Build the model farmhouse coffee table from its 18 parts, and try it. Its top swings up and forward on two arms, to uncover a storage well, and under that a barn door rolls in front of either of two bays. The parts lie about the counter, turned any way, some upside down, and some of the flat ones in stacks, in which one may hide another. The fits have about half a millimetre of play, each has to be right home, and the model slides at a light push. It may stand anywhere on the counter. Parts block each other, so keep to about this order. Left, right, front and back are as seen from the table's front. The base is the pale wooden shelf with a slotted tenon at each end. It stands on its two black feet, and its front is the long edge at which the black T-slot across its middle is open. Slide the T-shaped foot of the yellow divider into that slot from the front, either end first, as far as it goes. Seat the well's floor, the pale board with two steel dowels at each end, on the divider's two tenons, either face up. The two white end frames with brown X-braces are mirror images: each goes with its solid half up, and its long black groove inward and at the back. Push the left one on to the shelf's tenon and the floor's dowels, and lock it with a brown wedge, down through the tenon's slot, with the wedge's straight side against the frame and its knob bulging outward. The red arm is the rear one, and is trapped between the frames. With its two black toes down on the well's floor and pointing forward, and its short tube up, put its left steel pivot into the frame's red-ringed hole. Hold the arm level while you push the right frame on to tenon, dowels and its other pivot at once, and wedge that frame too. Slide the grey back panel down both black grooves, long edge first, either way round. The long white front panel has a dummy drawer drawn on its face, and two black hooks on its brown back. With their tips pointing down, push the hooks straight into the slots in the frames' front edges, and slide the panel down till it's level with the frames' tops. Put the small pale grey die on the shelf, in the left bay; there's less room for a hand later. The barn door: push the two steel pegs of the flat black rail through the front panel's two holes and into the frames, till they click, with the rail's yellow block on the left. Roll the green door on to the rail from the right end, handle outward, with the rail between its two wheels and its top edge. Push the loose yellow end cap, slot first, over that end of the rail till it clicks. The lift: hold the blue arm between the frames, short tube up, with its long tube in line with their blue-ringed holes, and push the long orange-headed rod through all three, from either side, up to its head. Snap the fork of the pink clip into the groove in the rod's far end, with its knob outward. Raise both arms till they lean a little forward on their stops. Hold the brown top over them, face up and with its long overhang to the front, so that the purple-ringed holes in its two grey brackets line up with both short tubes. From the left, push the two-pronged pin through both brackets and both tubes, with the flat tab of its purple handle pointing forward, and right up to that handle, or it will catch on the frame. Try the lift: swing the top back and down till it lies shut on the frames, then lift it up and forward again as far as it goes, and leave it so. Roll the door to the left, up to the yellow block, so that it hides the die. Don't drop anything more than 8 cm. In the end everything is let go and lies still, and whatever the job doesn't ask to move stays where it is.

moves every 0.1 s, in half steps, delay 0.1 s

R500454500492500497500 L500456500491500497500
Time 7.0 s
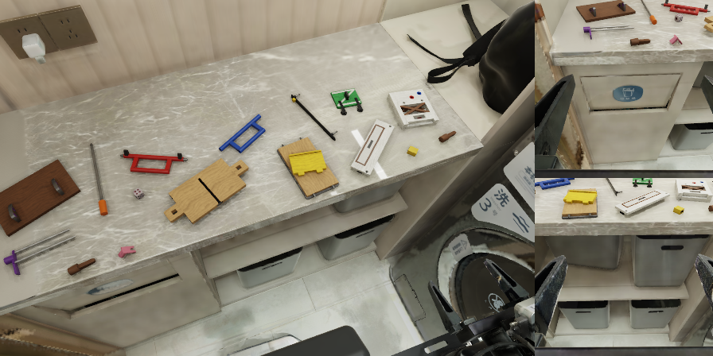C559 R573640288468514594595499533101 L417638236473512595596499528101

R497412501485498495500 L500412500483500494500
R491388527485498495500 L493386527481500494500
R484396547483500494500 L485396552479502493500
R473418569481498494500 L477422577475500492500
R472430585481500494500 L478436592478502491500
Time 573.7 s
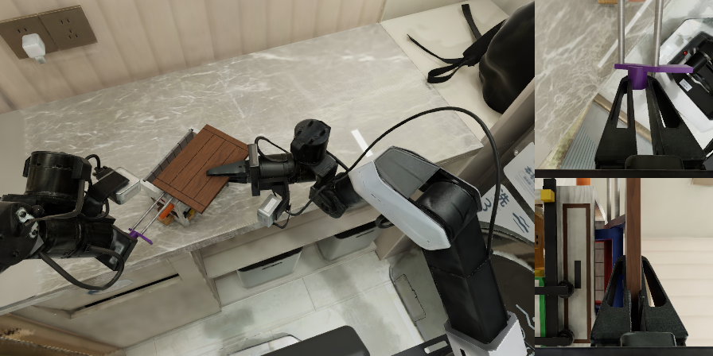C559 R470634330400500490500400500008 L440638301519592533585501448013

hold
L503500503
L504500506
L504500508
L504500508
L506500508
L506500508
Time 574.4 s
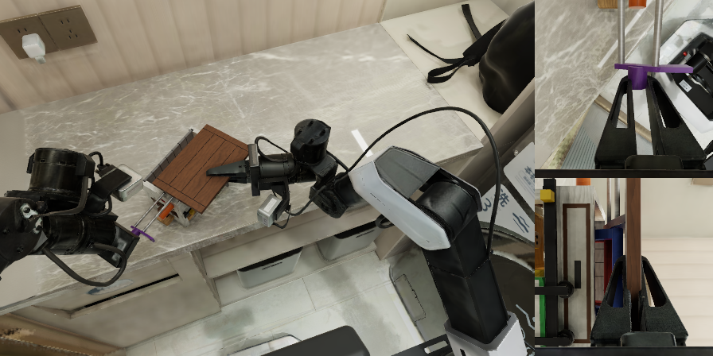C559 R470634330400500490500400500008 L441638303519593533585501448013

L505500510
L507500511
L508500513
L509500511
L506502508
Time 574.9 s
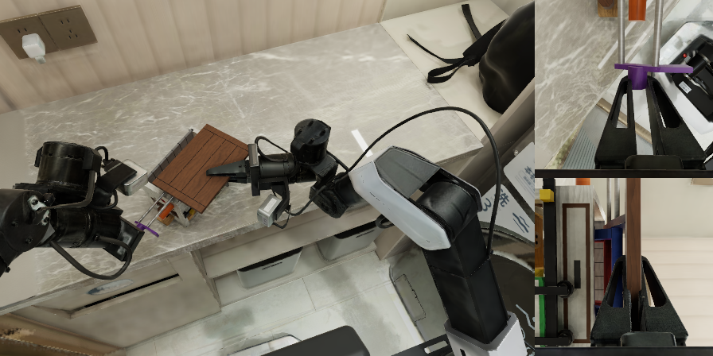C559 R470634330400500490500400500008 L442638305519593532585501448013

L504502506
L504502506
L504502506
L504502506
L504502506
L504502506
L503502505
L503502505
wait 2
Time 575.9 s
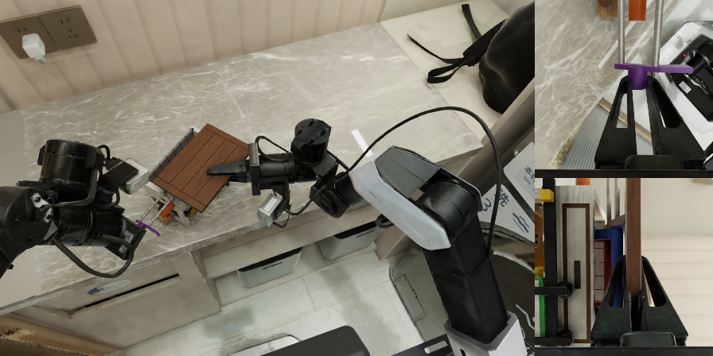C559 R470634330400500491500400500008 L442638305519593532585501448013

hold
L505500510
L511500518
L515500524
R499500496 L518500529
R497500495 L519500532
R497500495 L522498535
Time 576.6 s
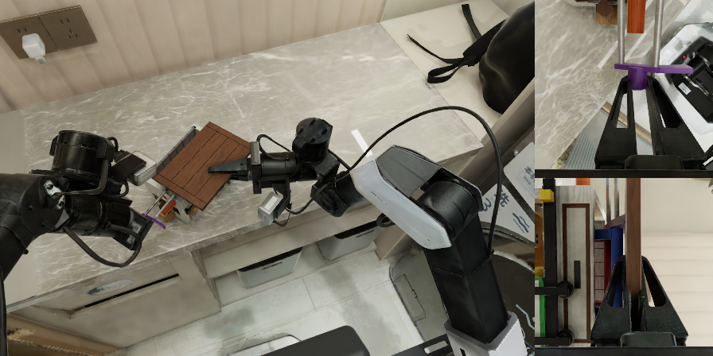C559 R471634331400500492500400500008 L444639309518593531585501448013

R498500493 L518498527
R495500490 L518498529
R494500487 L520498530
R494500485 L524498531
R493500483499494502493 L524498531506502496490
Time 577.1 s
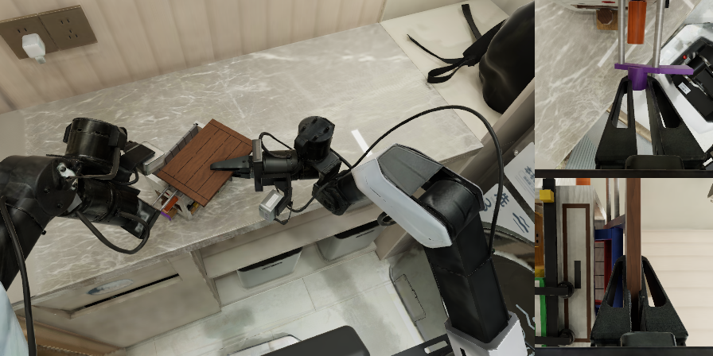C559 R472634333400500494500400500008 L446639313517594530586501448013

R490500480499492502493 L521498526506502496514
R489498477500492500493 L520498523508502496510
R489500477500492500493 L515498513505502497506
R492498480500494500493 L502494501
R493500483 L499494497
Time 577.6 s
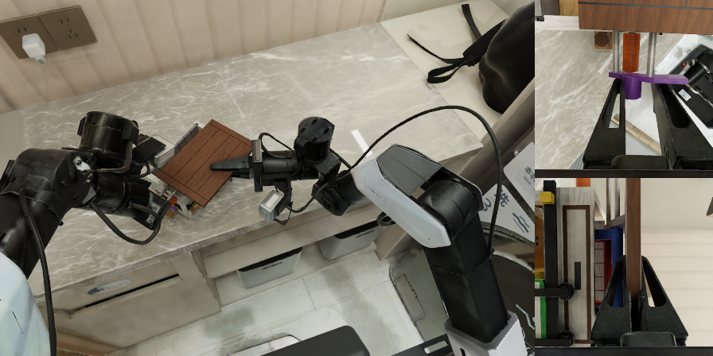C559 R471634333400500493500400500008 L449639317519593532585501447023

R494500485 L497494497
R494498487 L497496495
R494498487 L497496495
R494498485 L495494496513500492500
R494498485 L495494496525500483500
R494498487 L492492487528500480500
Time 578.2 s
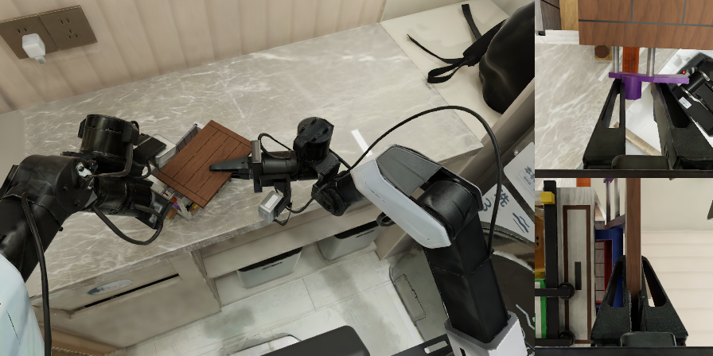C559 R471634332400500493500400500008 L450640318524588540585500447023

R494500487 L489492488529498482500
R496500488 L489496488529498482500
R496500488 L492496487529498482500
R496500488 L491498489527498482500
R496500488 L491498489527500482500
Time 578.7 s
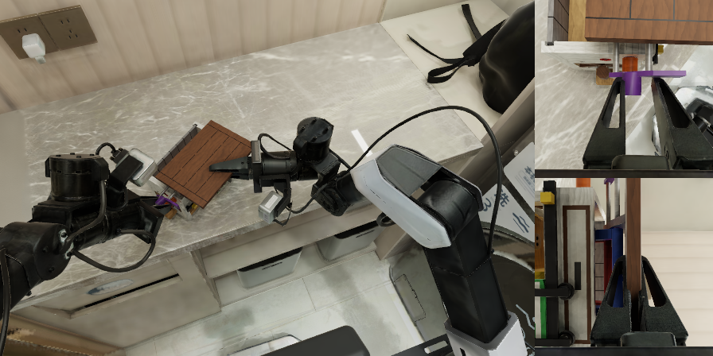C559 R471634332400500493500400500008 L451639318538569562585501447023

R496500488 L491500489527498482500
R495500490 L490500491529498482500
R496498492 L492500491529498482500
R498498493 L492504491527498482500
R498500493 L492504491527500483500
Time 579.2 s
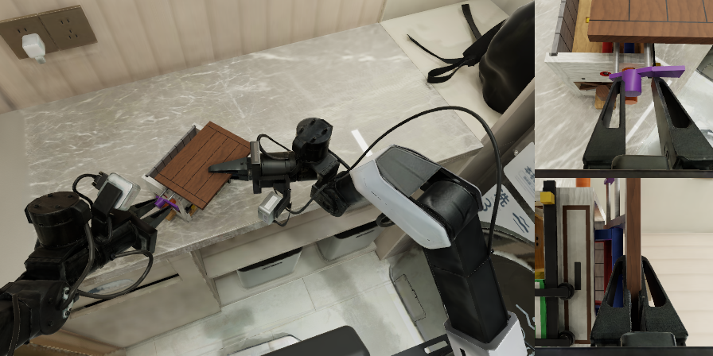C559 R471634331400500492500400500008 L451639318548543577585500447023

R497500495 L492504493527500483500
R497498495 L491508495527498482500
R499500497 L492512493525498483500
R499500497 L492516493511498491500
L491514495
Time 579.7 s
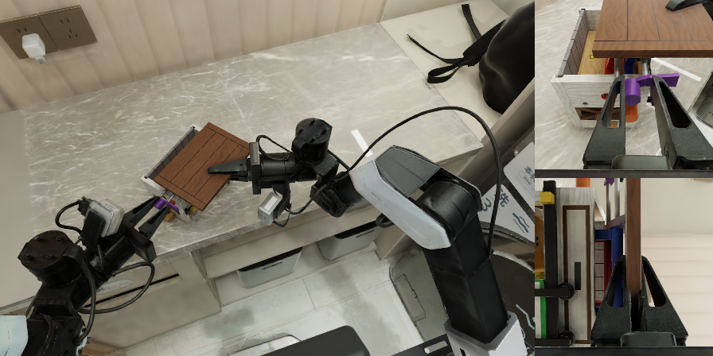C559 R470634331400500491500400501008 L451638318552516584585502447023

L491508497
L492502497
L492502497
L492502497
L492500497
L492500497
L492502497
L492502497
L492502497
L492502497
L492502497
R500498500499498502493 L485498495
R499498502499496502493 L482494492500496500500
L481494494500496500478
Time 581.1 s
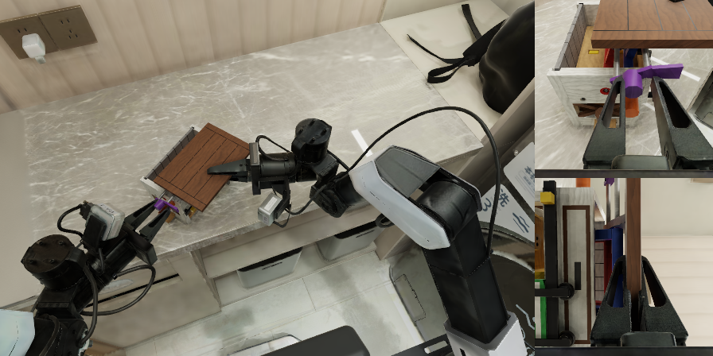C559 R470634330401500489500400500008 L450639317552516584585501447023

R500498506 L489498496498498499478
R502498507 L491500497498498499487
R502498507 L491500497498498499488
R502498507 L491500497498498499488
R502498507 L491500497
R502498507 L491500497
R502498507 L495502503
R502498507 L501502511
R503498505 L504502514
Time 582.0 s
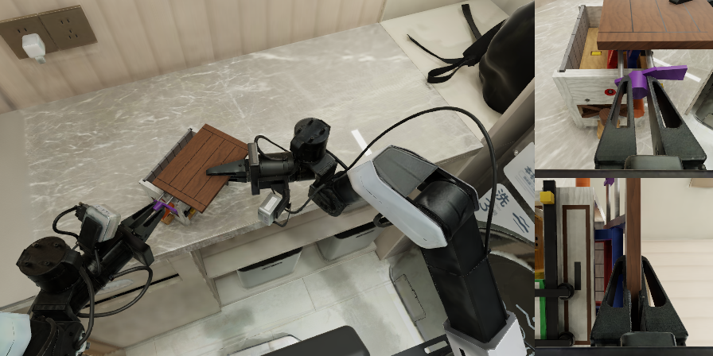C559 R470634330401499489500400500008 L449638317552516584585501447014

R503500505 L504498514
R503500503 L506498515
R503498503 L508498515
R503498503 L508498515
L506498515
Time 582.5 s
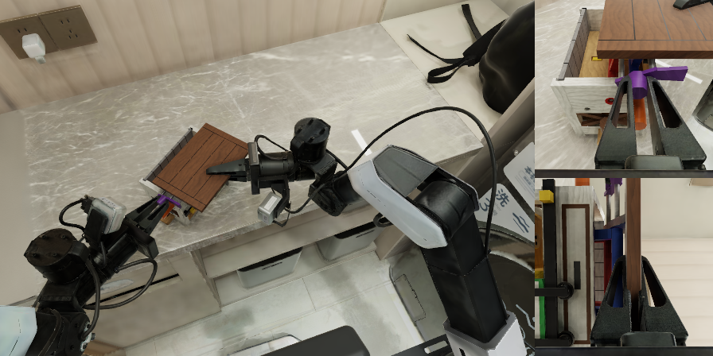C559 R470634331401499489500400500008 L451638320552516584585500448013

L508498515
L508498515
L508498515
L508498515
L508498515
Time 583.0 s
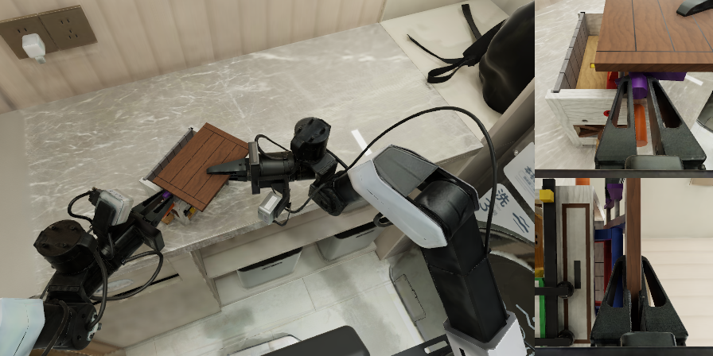C559 R470634331401500489500400500008 L453638324552516584585500447013

L508498515
L503498509
L503498509
L504498512
L503498509
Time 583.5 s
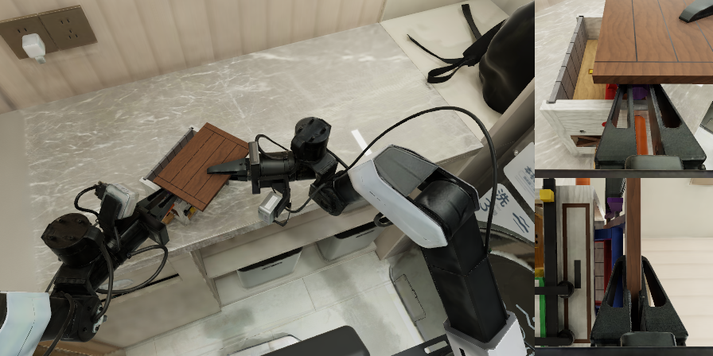C559 R470634331401500489500400500008 L454638326552516584585500447013

L501498504
hold
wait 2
L500498506499498502490
L501500509
L501500509501500504490
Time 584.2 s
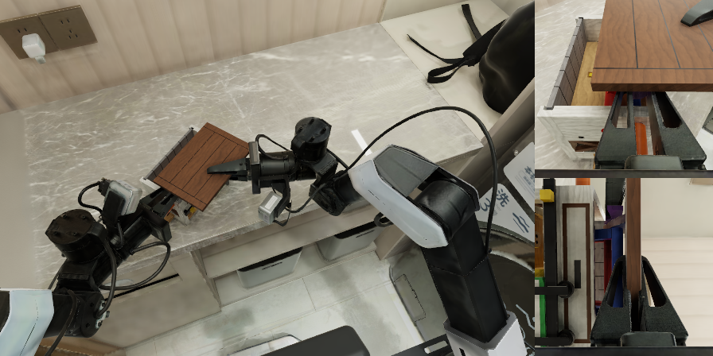C559 R470634331401500489500400501008 L455638327551517584585500448013

L499498510
L499500508
L499500504
R497500495
R497500495
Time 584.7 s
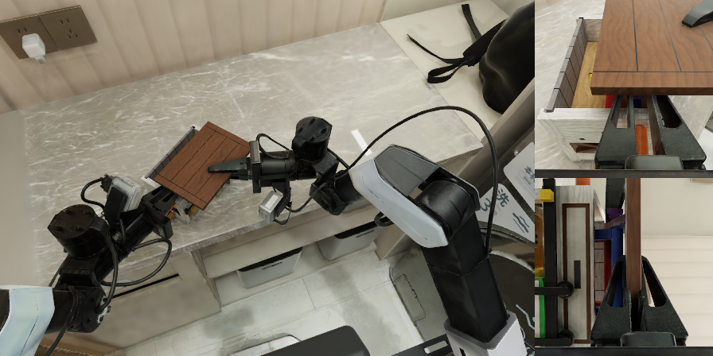C559 R471634332400500490500400500008 L456638328552518584585501447013

R497500497
R497500497 L497500503
R497500495
R497500495
R497500497
R497500495
R497500495
R497500495
R497500495
R499504502498500499493 L503502499498500499514
R504508508497502497493 L506504496496502499510
R502508507 L506504496497502497506
R502508507 L507504492497504497500
R502508507498502499514 L507502492
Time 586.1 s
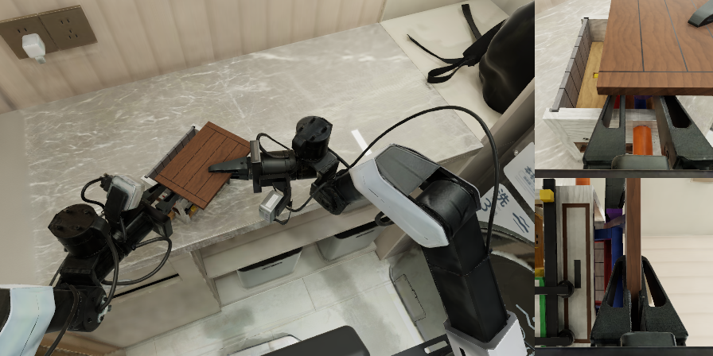C559 R471634332400500490500400501008 L455638329550518585586502449023

R500508506498502499513 L507502492
R502508507499504497509 L507504492496506499500
R501512509497504497500 L507504492
R501512509495504496500 L507502492
R501516509495504496500 L507502492
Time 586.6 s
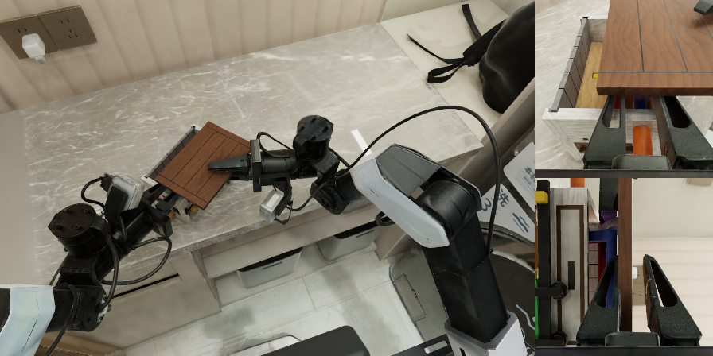C559 R471633331401499489501400500019 L455638329551518584586502448023

R501516509497504497500 L493500477499504497500
R501516509497504497500 L482498460501502498500
R513512506497498497500 L474502451
R523510501499492497500 L475500448
R528510505499494497500 L484500440492498499500
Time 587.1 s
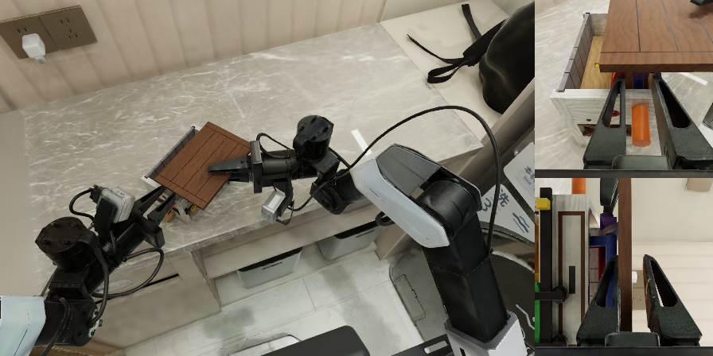C559 R472633329401499484502400500019 L451638322551517585586503448023

R528512511497498497500 L492500436489492501500
R522514511497500497500 L500496443492494499500
R518514510497500497500 L506498449492498499500
R516512509 L508498456494498500500
R513512513497502497500 L509500461494498500500
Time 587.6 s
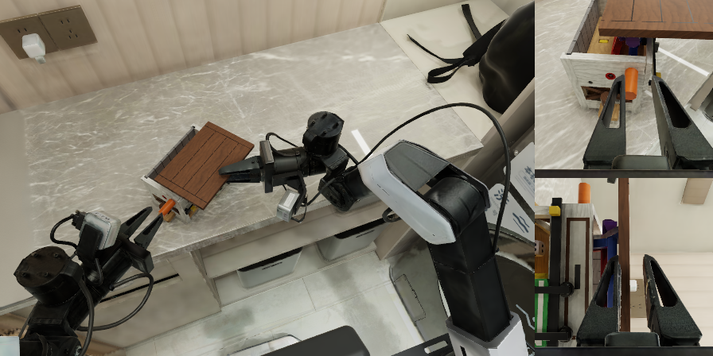C559 R476633329402499479501400500019 L448637312543522588590503456023

R511512512 L509502465492500497500
R509512511497502497500 L507502471492500497500
R509512511 L507502473494500498500
R509512511 L509504473494500498500
R509514511497502497500 L509504473494500498500
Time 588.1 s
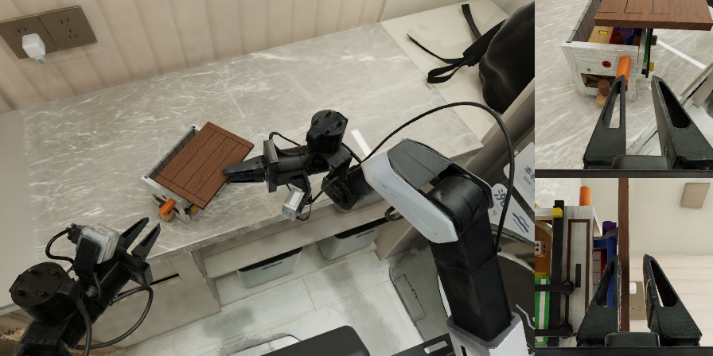C559 R478633328403499477501400500019 L448636307538524589592503460023

R507514511 L508504475494502498500
R506514515497504497500 L508504482495502496500
R504514514497506497500 L507506485495502496500
R504514514497506497500 L508506488494504498500
R503514511497504497500 L508504490496504499500
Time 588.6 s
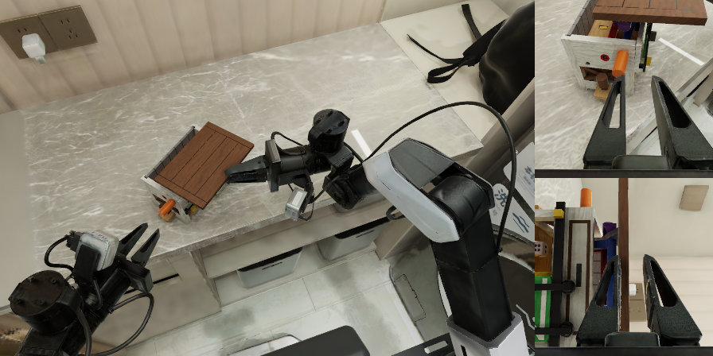C559 R479633328403499475501400499019 L448636305537525589592502461023

R503514511497504497500 L508504490497504497500
R502514513497506497500 L507504492497504497500
R502514513497506497500 L507504492497504497500
R503514511497504497500 L507506492497504497500
R503514511497504497500 L508506490497504497500
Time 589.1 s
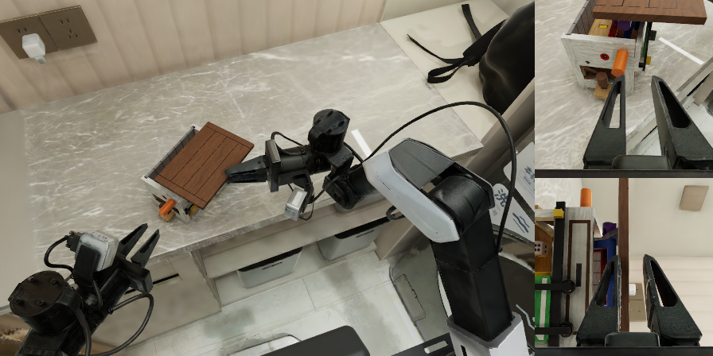C559 R479633328403499475502400499019 L448636305537525590592502461023

R502514513495506496500 L507504492497504497500
R502516513495506496500 L508506490494504498500
R503514511497504497500 L508506490494504498500
R503514511497504497500 L508506490497504497500
R502514513495506496500 L507502492
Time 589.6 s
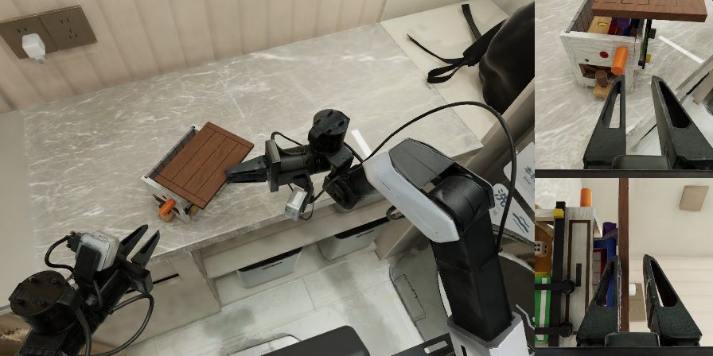C559 R479633328403499475502400499019 L448636305537525589592502461023

R502514513495506496500 L507504492497504497500
R503514511497504497500 L508506490494504498500
R503514511497504497500 L507506492496504499500
R502514513495506496500 L507506492497504497500
R502514513495506496500 L507504492497504497500
